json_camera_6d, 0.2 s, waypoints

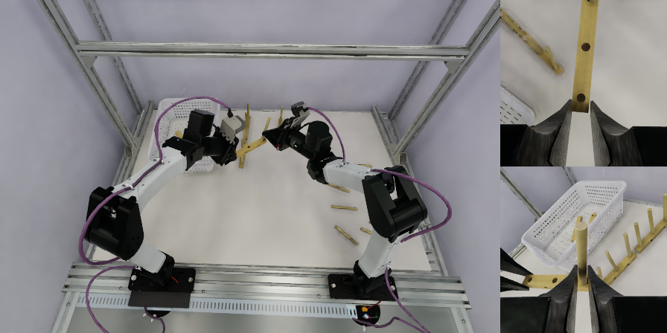R 55 -113 921, -73 -55 41, 63 -31 71, 8. L -57 -39 916, 63 -6 77, 62 64 -45, 18. Camera 928, -1 -56 -83
{"right": {"position": [0.055, -0.113, 0.921], "rotation": [0.263, -0.777, -0.573, 0.631, -0.311, 0.711], "gripper": 0.008}, "left": {"position": [-0.057, -0.039, 0.916], "rotation": [0.466, -0.764, -0.447, 0.617, 0.643, -0.454], "gripper": 0.018}}

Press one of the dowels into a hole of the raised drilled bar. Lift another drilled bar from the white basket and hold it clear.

{"right": {"position": [0.053, -0.110, 0.923], "rotation": [0.242, -0.775, -0.584, 0.644, -0.321, 0.694], "gripper": 0.000}, "left": {"position": [-0.057, -0.039, 0.916], "rotation": [0.466, -0.764, -0.446, 0.617, 0.642, -0.455], "gripper": 0.000}}
